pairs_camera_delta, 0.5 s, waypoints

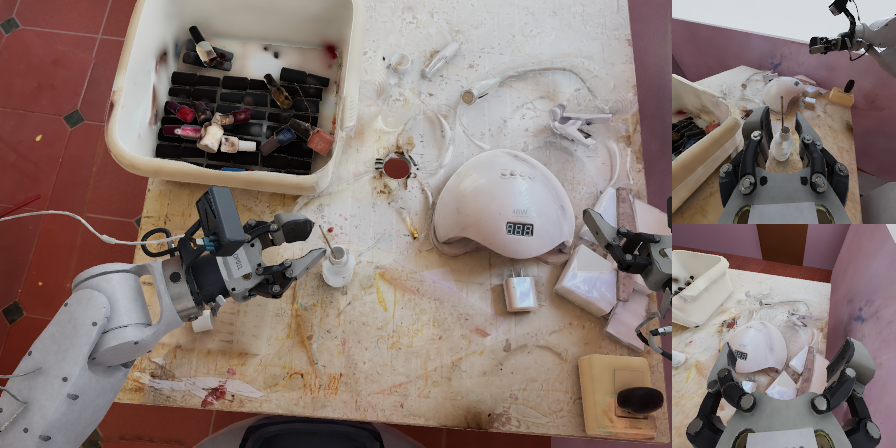R 352 -31 702, -20 -80 57, 98 -19 8, 126. L -26 19 710, 93 -34 12, 36 84 -40, 31. Camera 853, 0 -32 -95

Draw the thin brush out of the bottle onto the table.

L: position x=+12 y=-4 z=+1 grip=-5
